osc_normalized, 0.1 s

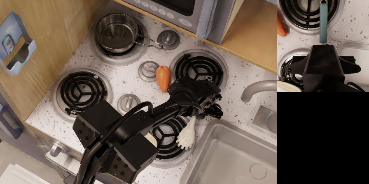R 354 -95 27, 17 3 -99, 11 -99 -1, 9. Camera -1 -144 878, 36 19 -91, 47 -88 0

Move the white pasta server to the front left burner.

[-0.010, 0.004, 0.096, 0.005, 0.005, 0.001, 1.00]
